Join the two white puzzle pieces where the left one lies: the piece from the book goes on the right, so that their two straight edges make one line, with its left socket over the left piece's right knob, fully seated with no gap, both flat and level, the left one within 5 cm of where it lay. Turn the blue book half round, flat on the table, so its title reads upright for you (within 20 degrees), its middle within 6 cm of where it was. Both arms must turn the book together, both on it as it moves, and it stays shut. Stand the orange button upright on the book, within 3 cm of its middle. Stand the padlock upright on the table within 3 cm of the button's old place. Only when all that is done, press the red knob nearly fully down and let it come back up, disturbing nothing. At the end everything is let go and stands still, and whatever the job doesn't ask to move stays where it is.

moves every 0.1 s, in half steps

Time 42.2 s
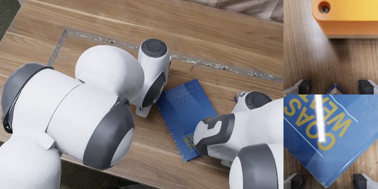C564 R570761331500600500537500593062e557617269 L509760370500600500537500593061e471627298

hold
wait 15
R501500496
R501500496
hold
hold
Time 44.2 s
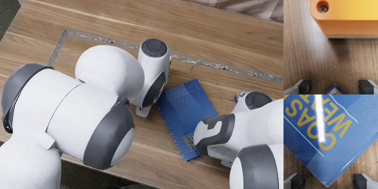C564 R570760331500600500537500593062e557616268 L509760370500600500537500593061e471627298

R492504507500500500477 L508500493500500500477
R483508513500500500477 L520502490500500500477
R480506523500500500489 L522498475500498500489
R481504528500498500510 L520492463501496502509
R488498524500496500500 L510492457501492502500
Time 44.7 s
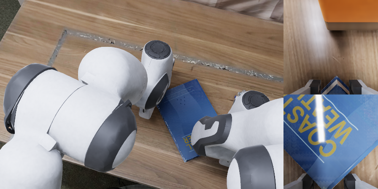C564 R568760332500600500536500593038e556616268 L511760368501600500537500593036e472626297

R492490517500494500500 L503490453501490502500
R494490514500490500500 L500492444501490502500
R493490511498488501500 L498492438499488502500
R492492509498486501500 L500492435498488501500
R492492507498484501500 L501492433498488501500
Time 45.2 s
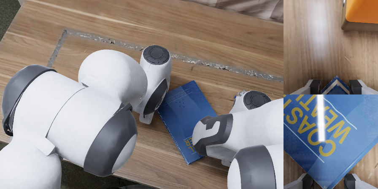C564 R569760331501600500532500595038e556616268 L510760364501600500530500595037e472625295

R493494504498484501500 L501490433500488500500
R492494502499484502500 L503490432500488500500
R492494502499484502500 L505490432499488502500
R492494502501484502500 L505490434499488502500
R490496503501482502500 L506490436500488500500
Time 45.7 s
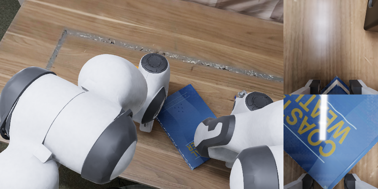C564 R571760330501600499525500597038e557616268 L508760358500600500523500597037e473622292

R488496503501482502500 L506490436500486500500
R487498504501482502500 L504490436500486500500
R487498504501482502500 L504490436500486500500
R485498506501482502500 L505490438500486500500
R485498506501482502500 L507490438500488500500
